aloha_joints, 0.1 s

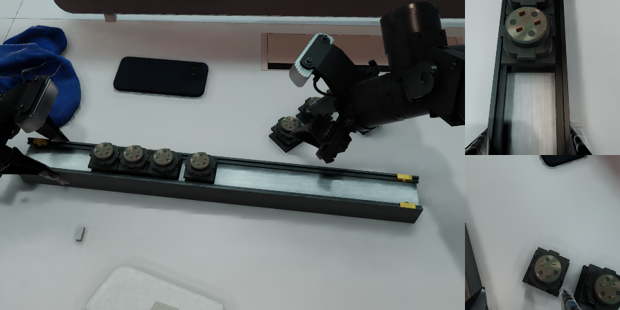R joints 11 123 102 -34 -32 -41, 509 -108 80, 34 61 -72, 87 -49 -1, 54. L joints 8 149 140 -92 43 110, 472 248 38, -8 -70 -71, -99 10 1, 54. Camera 80 -13 593, 58 1 -81, 2 -100 0
[0.134, 2.600, 2.449, -1.606, 0.750, 1.916, 0.62, 0.186, 2.139, 1.776, -0.600, -0.555, -0.718, 0.62]

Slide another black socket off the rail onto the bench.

[0.134, 2.600, 2.449, -1.606, 0.750, 1.916, 0.14, 0.297, 2.157, 1.813, -0.688, -0.611, -0.837, 0.64]
